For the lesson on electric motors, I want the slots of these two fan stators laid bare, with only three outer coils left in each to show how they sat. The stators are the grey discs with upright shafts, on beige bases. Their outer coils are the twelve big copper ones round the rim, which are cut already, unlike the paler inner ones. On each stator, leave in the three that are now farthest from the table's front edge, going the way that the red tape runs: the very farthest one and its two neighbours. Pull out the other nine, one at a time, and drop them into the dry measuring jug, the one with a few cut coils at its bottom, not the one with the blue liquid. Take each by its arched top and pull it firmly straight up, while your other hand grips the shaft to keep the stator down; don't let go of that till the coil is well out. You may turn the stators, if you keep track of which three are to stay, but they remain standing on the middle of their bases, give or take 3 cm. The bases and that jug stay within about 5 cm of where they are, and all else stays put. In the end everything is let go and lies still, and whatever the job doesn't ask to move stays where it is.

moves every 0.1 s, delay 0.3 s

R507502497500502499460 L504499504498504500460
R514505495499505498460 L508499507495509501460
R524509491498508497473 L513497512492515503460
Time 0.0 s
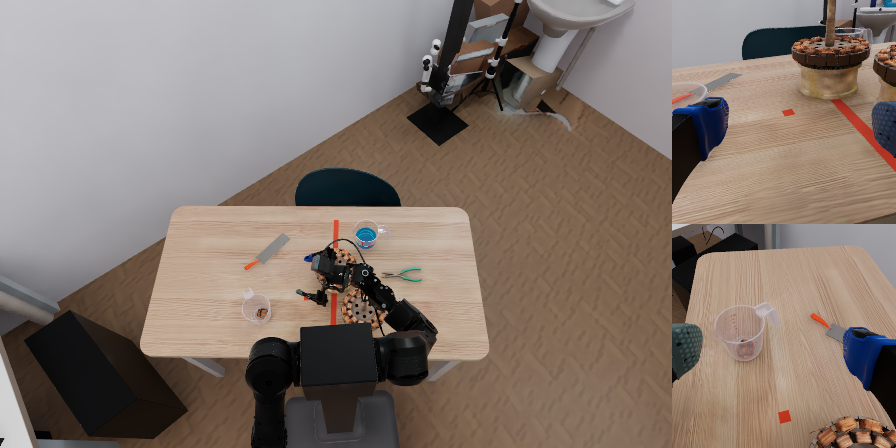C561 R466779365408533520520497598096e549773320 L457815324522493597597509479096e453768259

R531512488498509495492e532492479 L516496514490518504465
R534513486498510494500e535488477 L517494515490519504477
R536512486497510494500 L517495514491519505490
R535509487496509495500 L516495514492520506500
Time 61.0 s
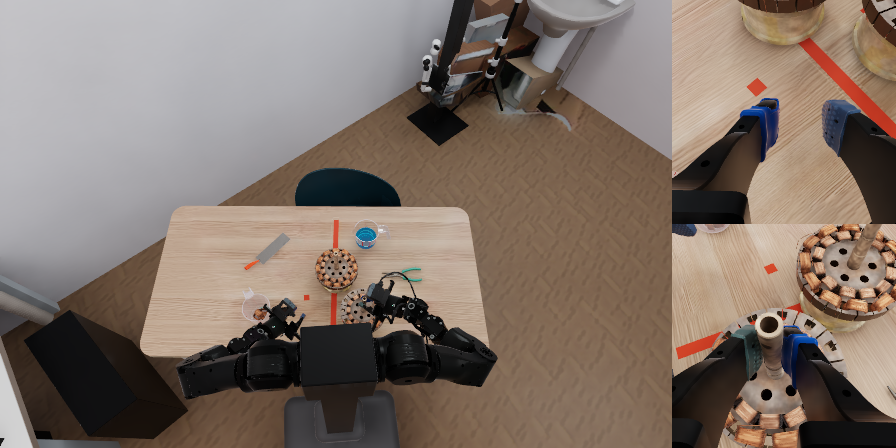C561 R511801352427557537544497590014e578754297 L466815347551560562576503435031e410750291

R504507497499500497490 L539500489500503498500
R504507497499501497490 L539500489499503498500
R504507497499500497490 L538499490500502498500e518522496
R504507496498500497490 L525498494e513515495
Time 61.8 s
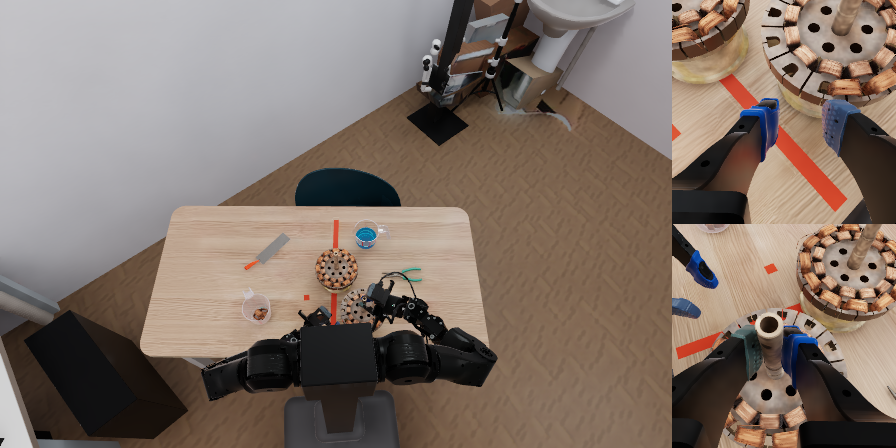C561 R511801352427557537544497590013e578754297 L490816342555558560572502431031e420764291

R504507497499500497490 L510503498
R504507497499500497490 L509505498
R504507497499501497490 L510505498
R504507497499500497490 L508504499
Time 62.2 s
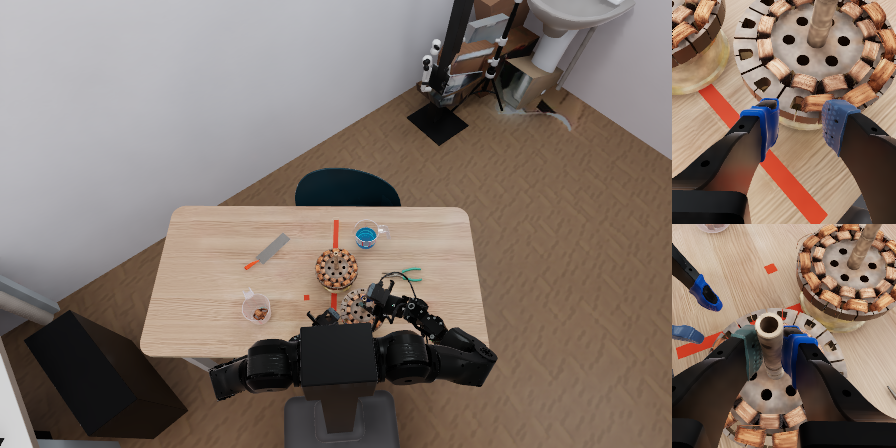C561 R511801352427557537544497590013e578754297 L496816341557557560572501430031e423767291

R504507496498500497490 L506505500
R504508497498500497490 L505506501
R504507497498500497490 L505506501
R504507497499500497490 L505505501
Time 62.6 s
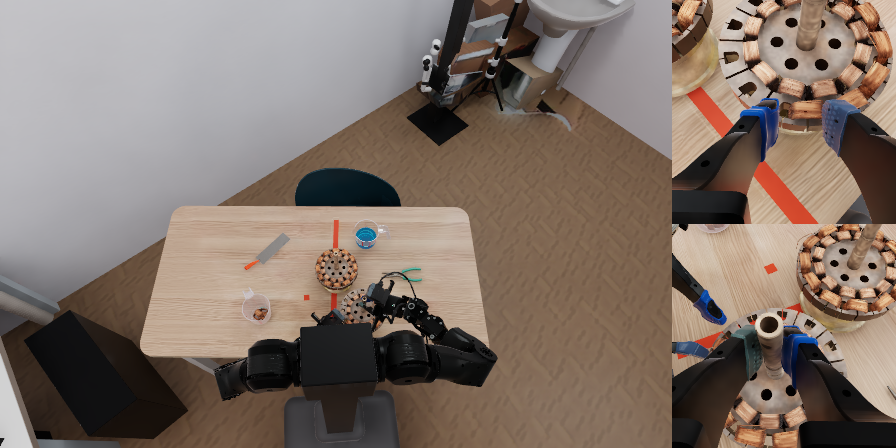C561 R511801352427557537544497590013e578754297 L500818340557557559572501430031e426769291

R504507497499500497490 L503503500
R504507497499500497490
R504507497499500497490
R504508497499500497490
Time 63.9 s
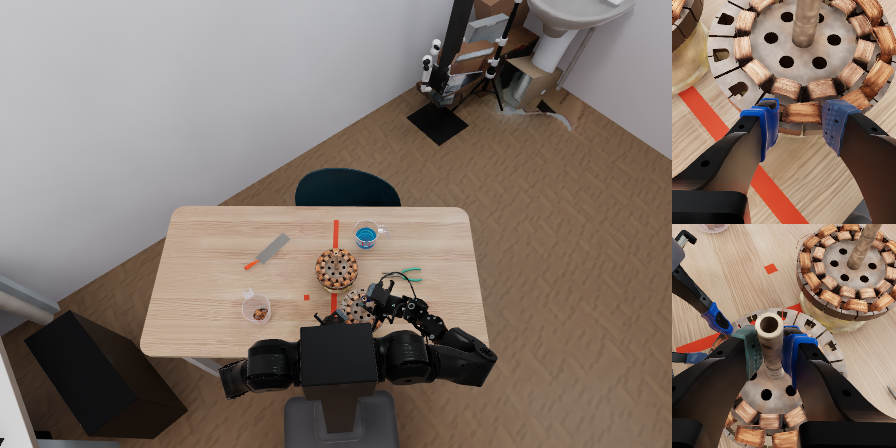C561 R511801352427557537544497590013e578754297 L501821341556558559572501430031e428770292

R504507497499500497490 L501501498499501500470
R504507497498500497490 L499501500499500501483
R504507497499500497490 L499501500500500501484e502501494
R504507497498500497490 L501497501501500499484e502501494
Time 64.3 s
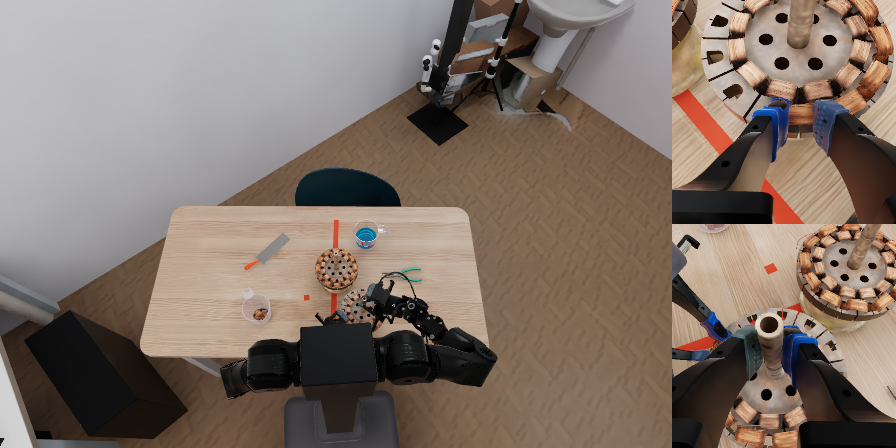C561 R511801352427557537544497590013e578754297 L502821341558557559571501429018e428771292

R504507497498500497490 L502492503502499498490
R505509496498500496490 L506485505505500496490
R506511495498500495490 L509479509508501493490
R506511495498500495490 L509473508507501493490
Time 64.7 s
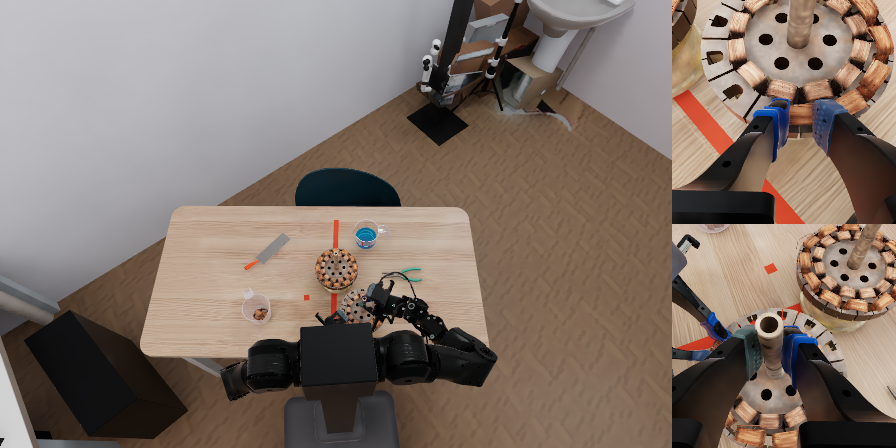C561 R511801352427557537544497590013e578754297 L502821341558557558570501429018e429771291

R506511495497500495490 L508468507506500494490
R504509495498500497490 L493472506503500497490
R503506497 L476484502500499501490
R499498500500500502490 L464493504499498502490
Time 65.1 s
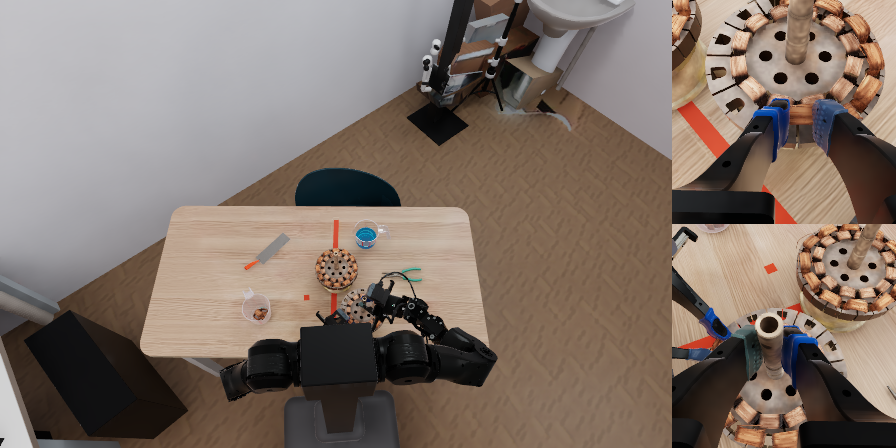C561 R511801352427557537544497590013e578754297 L504815342560551561570501429018e428770291

R494490503502501507490 L463498504499498502490
R492482507504502510490 L463501504498498502490
R489475509505502513490 L464501504498499502490
R490469509506506513490 L464501505499498502490
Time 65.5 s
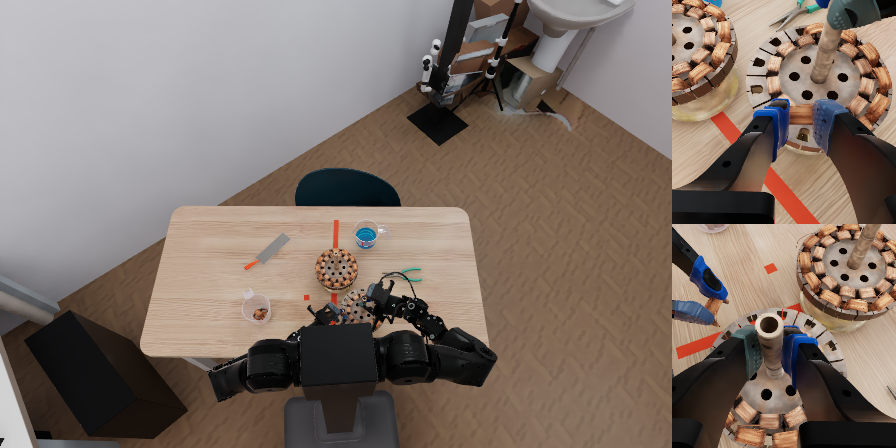C561 R511801352427557537544498590014e578754297 L494809345559551563573502431018e421764290

R489463509506511513490 L463502505499498502490
R488466507507515512490 L463503504498498502490
R489472505508518510490 L462504505498498503490
R491479504507520508490 L462503505498498503490
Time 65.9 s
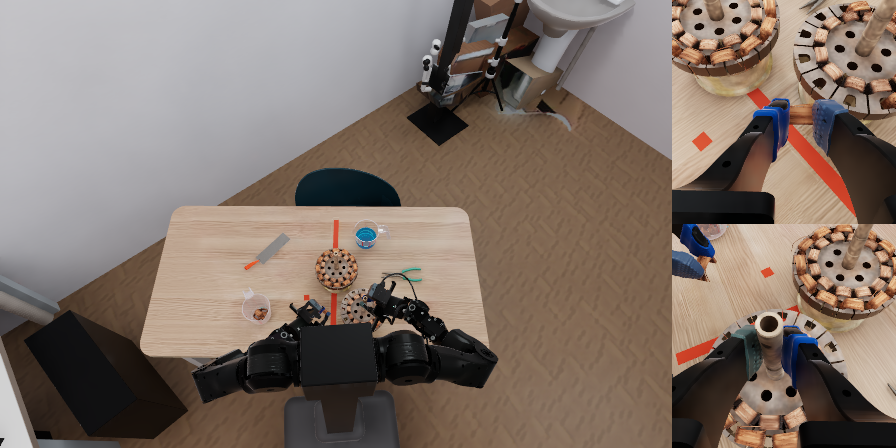C561 R511799353428554543551499586014e578754295 L481809347557552564574501433018e414757289

R490479504506519508490 L462503505498498502490e492484495
R489475507508519508490e492511492 L462502505498498502490e493486495
R490473510510520508490e490514493 L463503504498497502490
R491472511510519507490 L464503504498498502490
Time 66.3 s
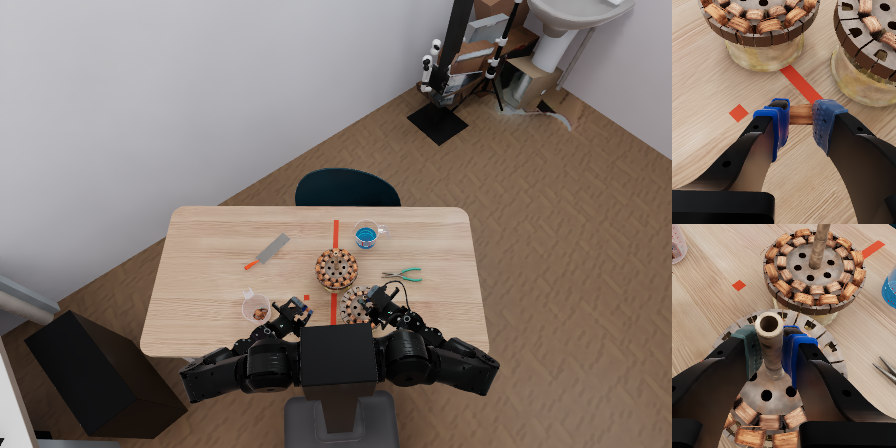C561 R511798353443553562573498569013e577754291 L467810349554555564576501435018e410750288

R492472511510519506490 L464503505498498502490
R495472512511520506490 L463502506499498502490
R497472512512520506490 L463501506499498502490
R498473512512520505490e467525479 L464501507498497502490
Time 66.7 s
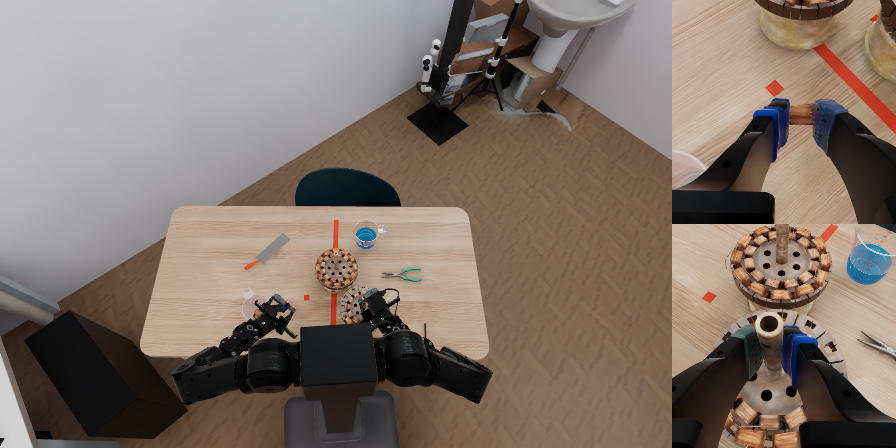C561 R512797354464553576589495546013e573760287 L453812351550559564578501438018e408746288

R498474512512520504490e462525477 L465500508499497502490
R499474511512519505490 L470500507
R500476511511516503490 L474501506500499501490
R499486509509509502490 L480502505499499501490
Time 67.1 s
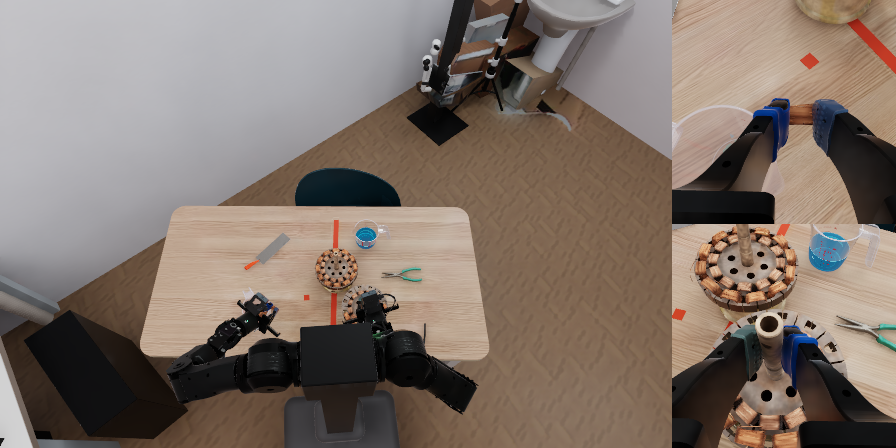C561 R513797354483552584597493524013e566766283 L441813352547561563580500440018e407743288

R498494509508504503490 L484502505
R501499505504501503490e484502485 L489502504
R503497504502501502490e483500483 L493502503500499500490
R505497501500503502490 L497502502
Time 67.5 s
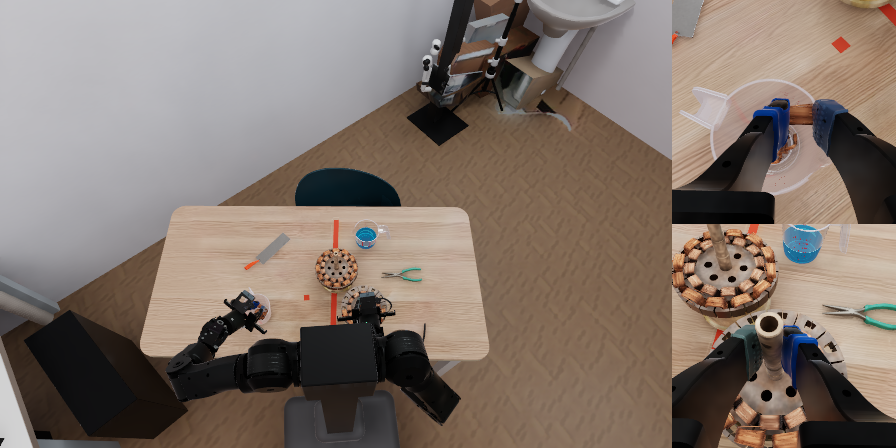C561 R512800353496554584600495508013e556771276 L430815353545564563581501442018e407743289

R503500499499503502490 L498502501
R502501499499502502490e487500489 L498502501
R502503498498502502490e483500487 L499502501
R502502498498503502490 L500501501
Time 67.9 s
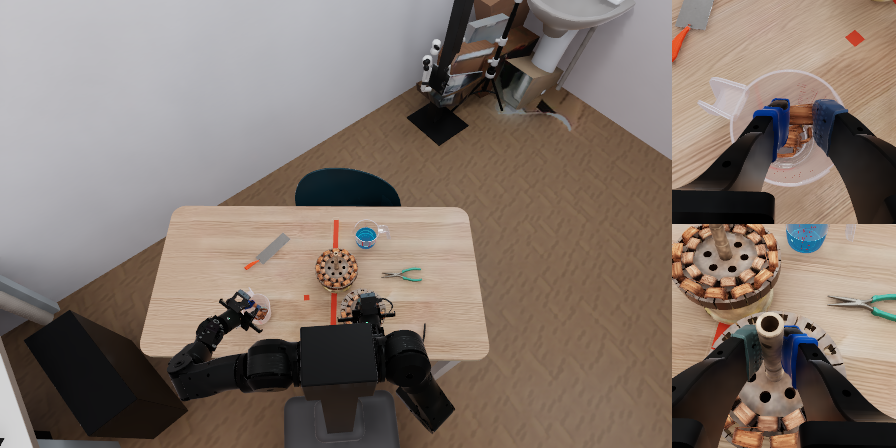C561 R513801354495555583600497508013e551771272 L427816354543564564582501443018e407744289

R501500499499502501527 L500502501
R501498501500501501527 L500503500
R500497502502501501522e486499492 L500505500
R501495503503501501505e484499490 L501506500
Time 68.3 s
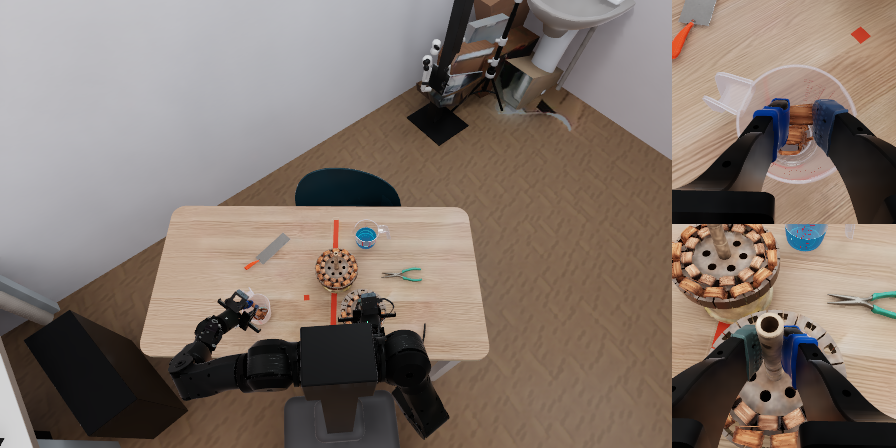C561 R513801353495557582600497508018e547771269 L426817355543564564582502443018e408745290

R501497501501502502500 L502504500
R501496502 L504501500
R500495503 L503499500
R500495503503501501500 L503499500
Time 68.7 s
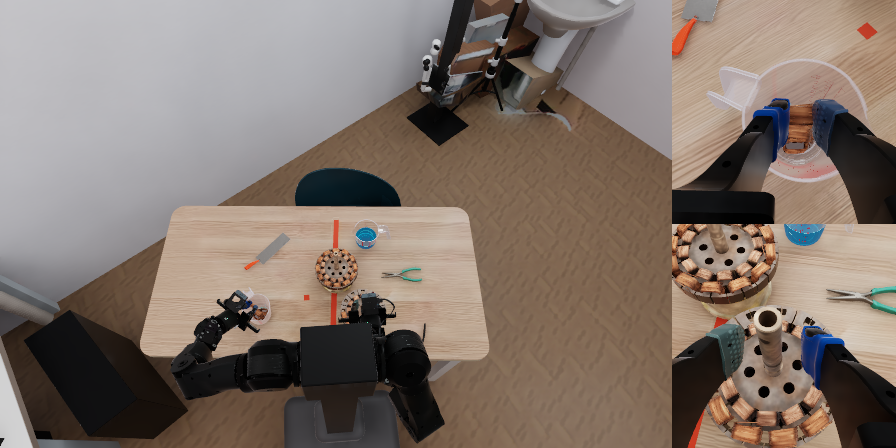C561 R513802353496558582600497507040e545771267 L425818355543564564582502443018e408747290

R500496503 L503499499
R500498501 L503499499
hold
hold
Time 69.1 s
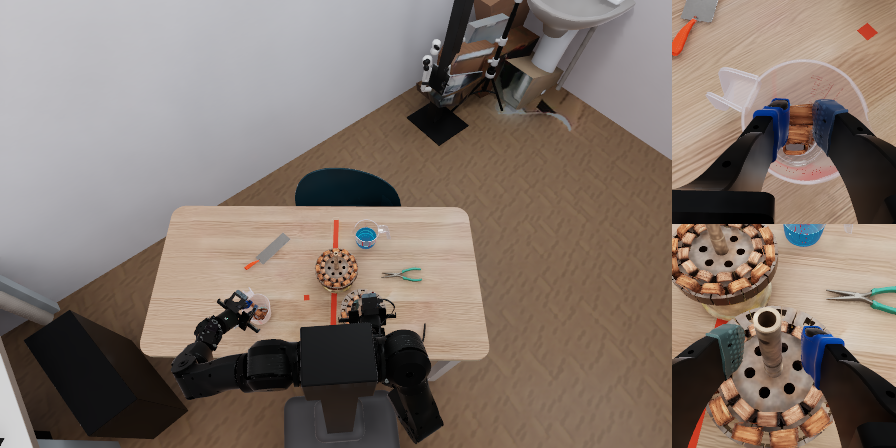C561 R513801353496556582600497507040e544771267 L425818355543564564582502443018e408747290

hold
hold
hold
hold
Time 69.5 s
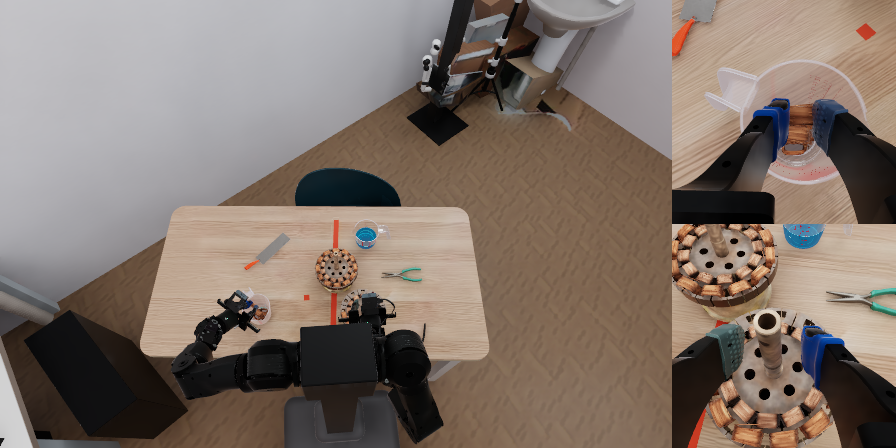C561 R513801353496556583600497507040e545771267 L425818355544563564582502443018e408747290

hold
R499500500499495500500 L500501500500500500515
R499500500499490500500 L500501500500500500515
R500500500500484499500 L505495499500501500512
R501500500501481499500 L511489499500503500500
R502500500501479498500 L521489497501506500500
R503500500501479497500 L527493495501508500500
R503500501501479497500 L534498493500510499500
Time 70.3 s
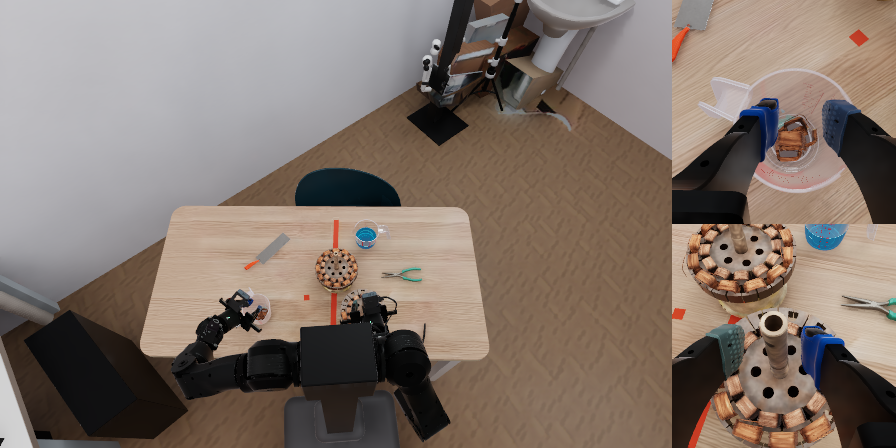C561 R512801353479556580597500525040e551769269 L429816355547562563580501440031e408746290

R503501501501479497500 L535500494500510500500
R503501502501479497500 L536501495500510500500
R504501502501480498500 L538501495501511499500
R504500503502480498500 L537500497501510499500
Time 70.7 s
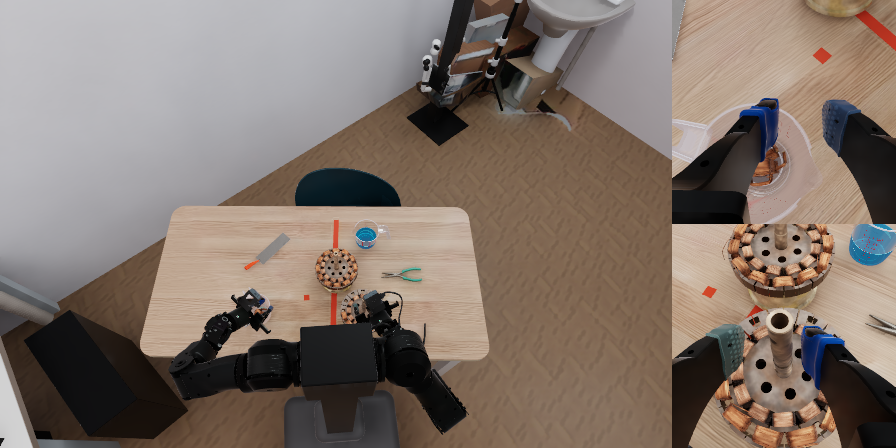C561 R511801352456556570585500552040e561766274 L440814353553562558573502431031e408746290

R504501502501480497500 L537500497501510499500
R504501503501480497500 L538499497501510498500
R503500503501479498500 L538499497501510498500
R503500503501480498500 L538499497501511498500
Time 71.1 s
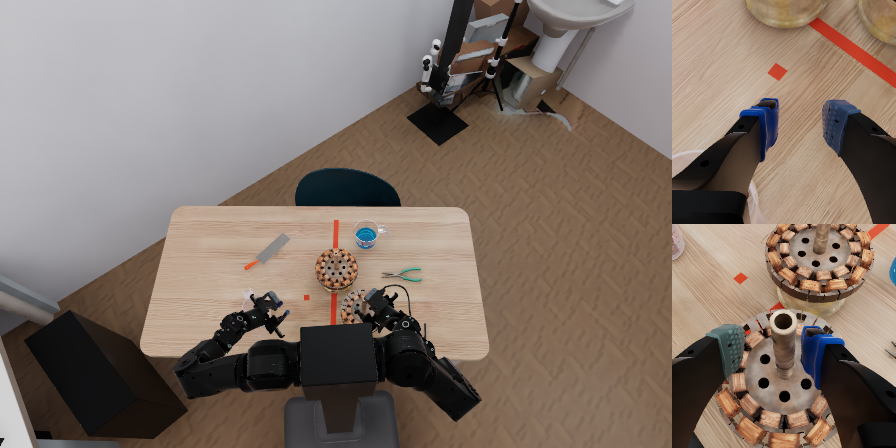C561 R511801351438556555567500575040e568763281 L454815351562561549562501421031e410749291

R503500504502480498500 L539499497501511498500
R503499505502483499492e513490528 L538499497501510499500
R504499506502487498492e512488527 L539498497501510499500
R506500505501491497485 L538498497501510498500
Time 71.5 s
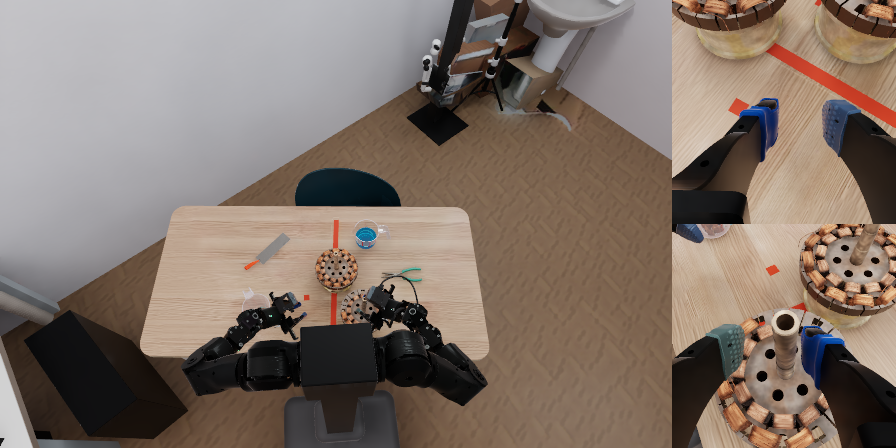C561 R510801350426556537545500589040e572762288 L466815350568560542551501414031e412754293

R504500505501495498489 L538499498501510498500
R503500503501498499472 L533500498501509499500e511510517
R502501502501499499477e508489510 L529500499501508499500e510507517
R501501499500499499487e509487511 L521502501501506500500
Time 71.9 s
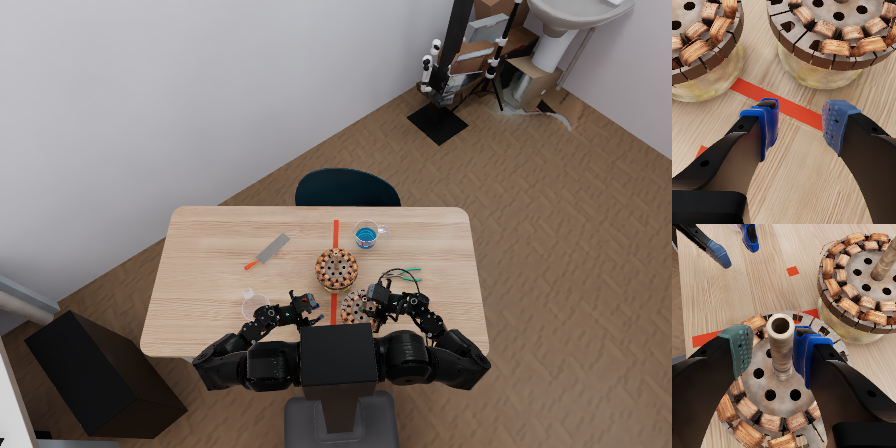C561 R511801351421556524529499596023e575759296 L482815348575558531537501407031e417760298

R502502498499498498487 L518502502501504499500
R505507497499498496487 L514504500500504500500
R506511496499499494490 L510504500500503500500
R506511496499499494490e506489509 L506503502
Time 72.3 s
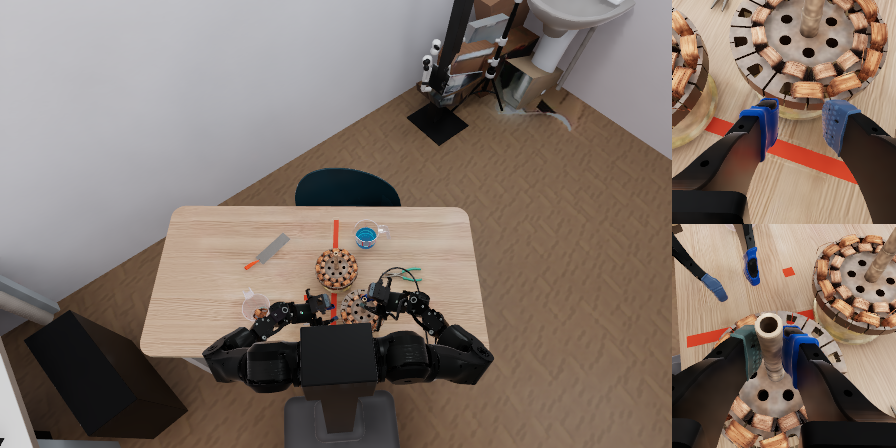C561 R511801352421556526529498596014e576757299 L491815347578557525529501404031e420763302

R506509497499499495490e507487510 L505503501e501498509
R506509497499499495490 L506504501500501501500e502498510
R506509497499500495490 L505504502
R506509497499500496490 L505504503
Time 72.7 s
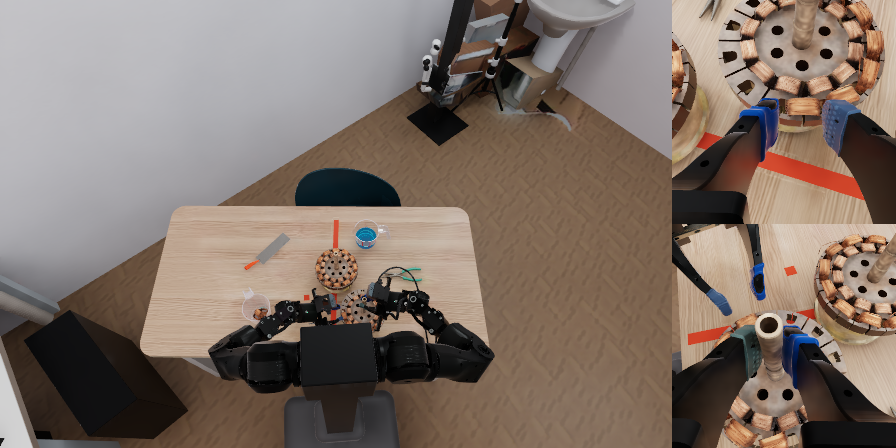C561 R511801352421556524528498596014e577756300 L495816347579557522526501403031e422765304

R506509497499500496490 L505505502
R506509497499500496490e505490507 L505506502
R506509497499500496490e505490507 L502504502
R506509498499500495490 L501501501
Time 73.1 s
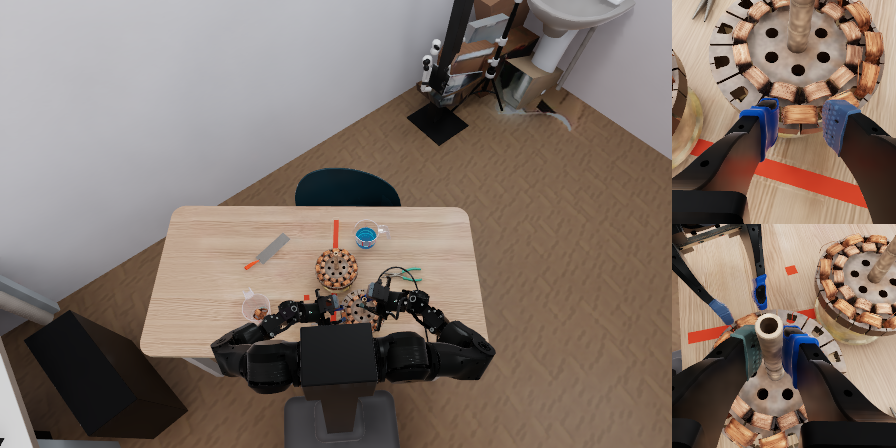C561 R511801351421557524528498596014e578754301 L497817347579557521525501403031e423765306

R507509497499500495490
R506509497499501495490
R506509497499501495490 L499502501
R506509497499500496490 L499502501
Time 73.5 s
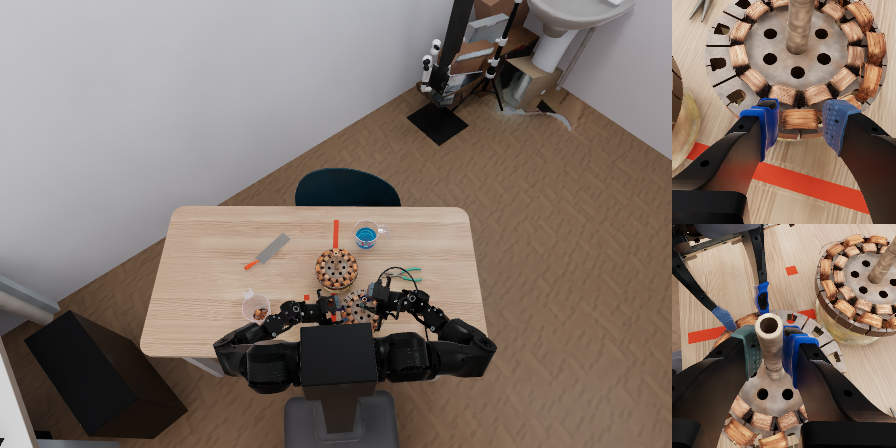C561 R511801352421557524527498596014e578753303 L498818347579557521525501403031e424765307

R506509497499500496490
R506509497499500496490
R506509497499501496490
R506509497499501496490 L500503501500499500500
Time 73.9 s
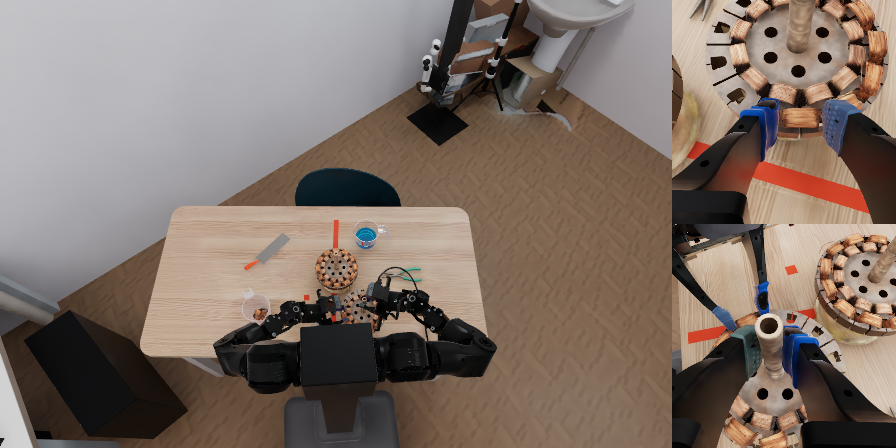C561 R511801352421557524527498596014e578753303 L498819347579557521525501403031e424765307

R506508497499500496490 L500506500500498500500
R506508497499500496490 L500507499
R506509497499500496490 L501505498
R506509497499501496490 L500505499
R505508497499501496490e503493505 L499505498
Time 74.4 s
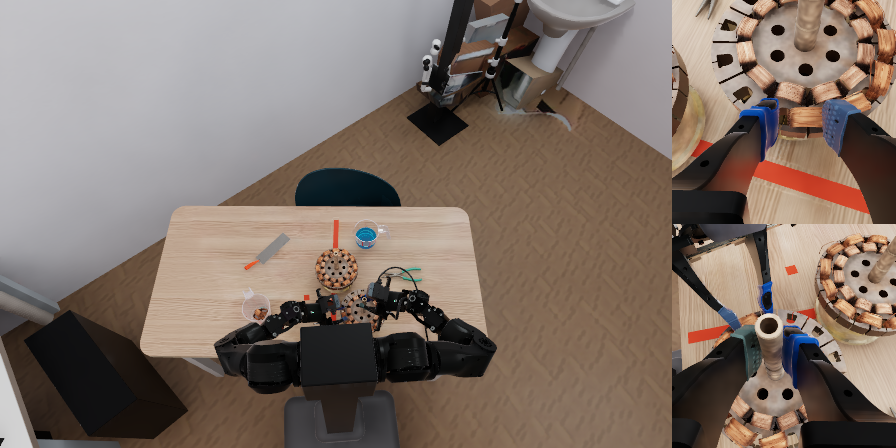C561 R511801352421557524527498596014e578753303 L498819349579557523527502404031e425766307

R505508497499500496490e503492506 L499504498500500501470
R505508496499499496490 L500501497500500500470
R506508497499500496490 L499501501500499500483
R506508497499500496490 L498501501500499501484
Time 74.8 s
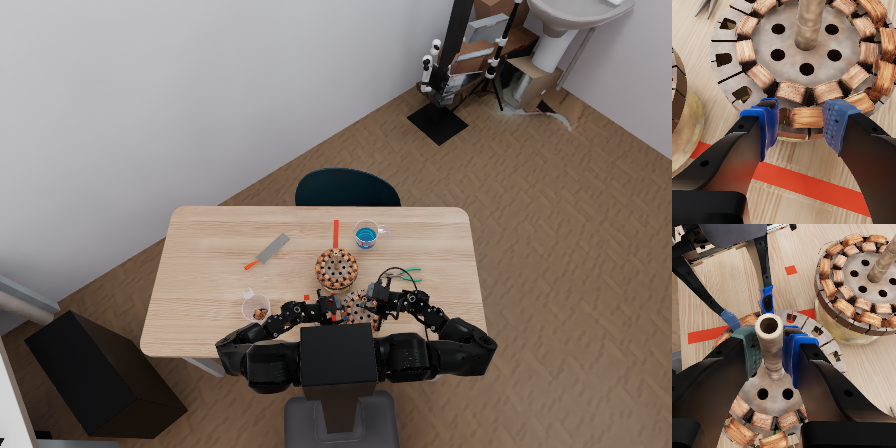C561 R511801352421557524528498596014e579752304 L499821347580557521525501403019e425766307

R506509497499500496490 L500496502500498499484
R506509497499500496490 L502492503501498498484
R507511496499500495490 L508485505501498493490
R508513495498499493490 L512478507501499489490
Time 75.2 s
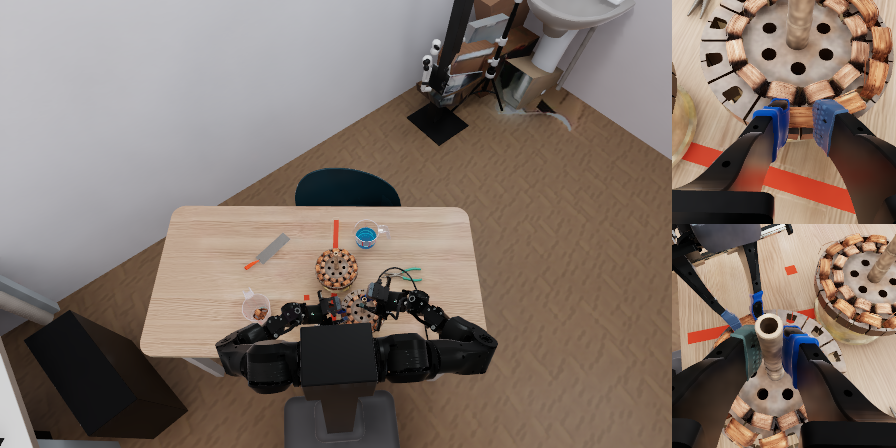C561 R511801352421557524528498596014e579751304 L499821347579557522526501403018e425766307

R508513495498500493490e502494504 L511473504501499490490
R508512495499500494490e503493505 L510467504501499491490
R507510495499500496490 L494471503501498495490
R505508497499500497490 L473485502500495501490
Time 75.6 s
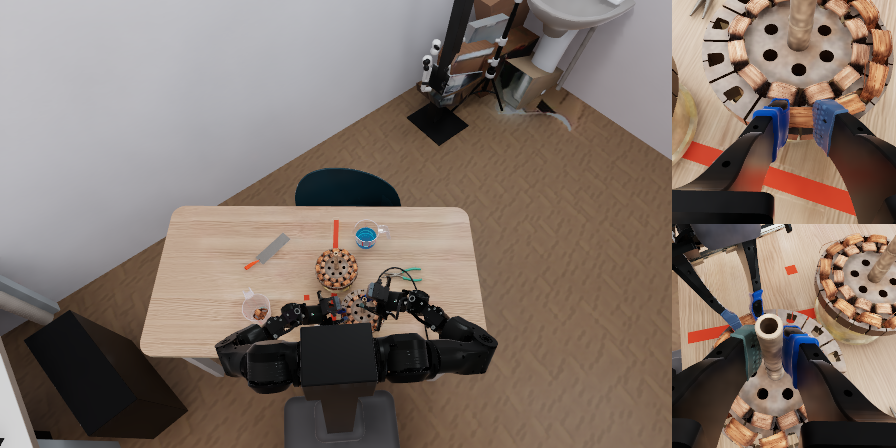C561 R511801352421557524527498596014e579751305 L499818348581553523528500404018e424766306

R500499500500501502490 L462494503499493503490
R495490503501501506490 L461500501498492503490
R492483506502502510490 L460503501498492503490
R490476508502503514490 L461503501499492503490
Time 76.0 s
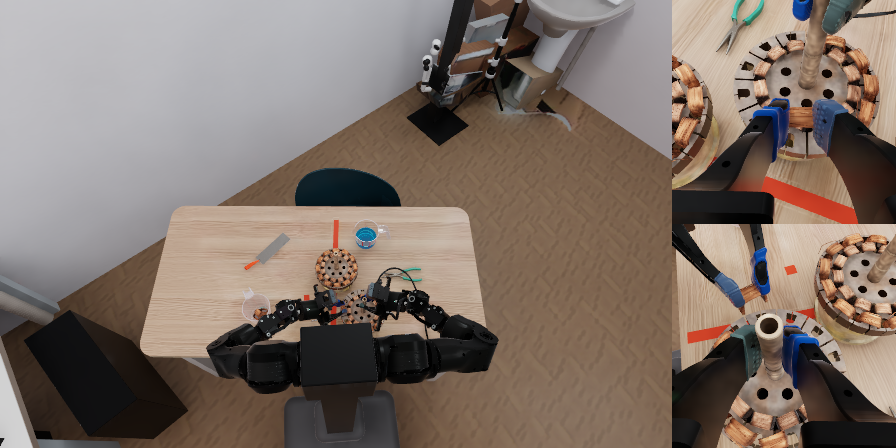C561 R511801352421557524528497596014e579750305 L494808350582549529533501406018e419762304

R490470508503507514490 L461503502499492503490
R490463508503510513490 L462503501498491503490
R491468506505514511490 L461503502498491503490
R493477506506517508490 L461503502498492503490
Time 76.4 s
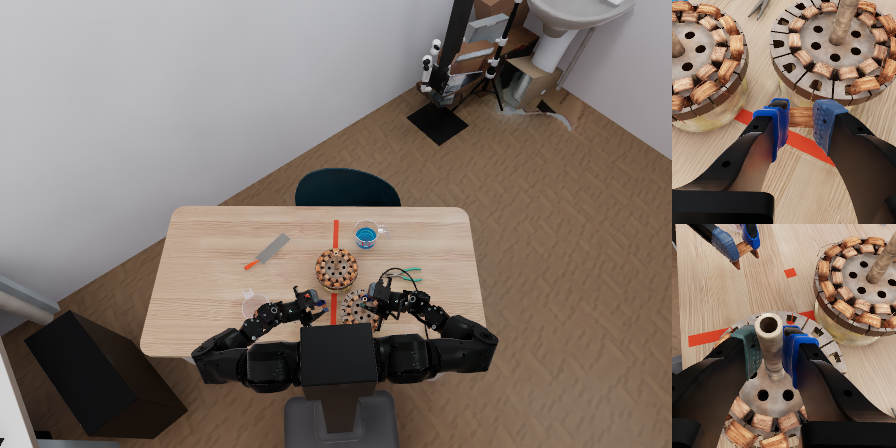C561 R511800352420554525530499595014e580749305 L482809351577552537542502409018e414756300

R496485504504517506490 L460504502498492503490
R495485503504516505490 L460504502498491502490
R494484504504516505490 L460504502497491502490
R494483506505517506490 L460504502497491503490
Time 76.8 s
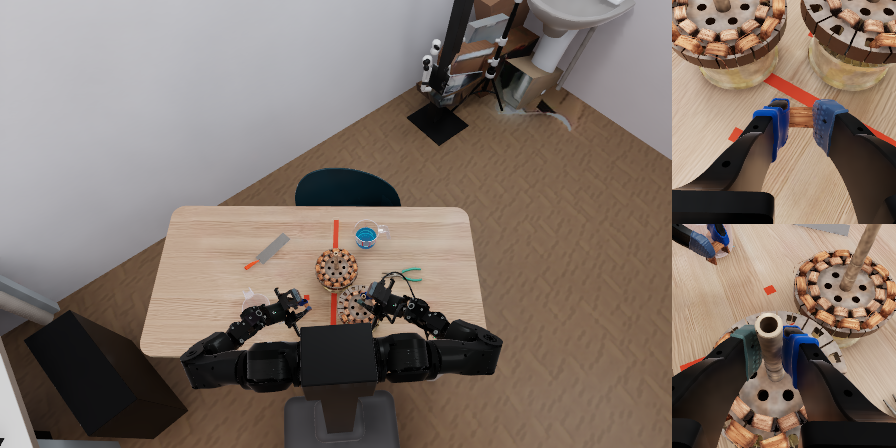C561 R510796353426551545550497586014e581747302 L466810352570555546553502415018e410750296

R494482507506514506490 L461503502498492503490
R493482506506511505490 L461503502498492502490
R492490504505505505490 L461503502498491502490
R493499503504501505490 L461503502498491502490
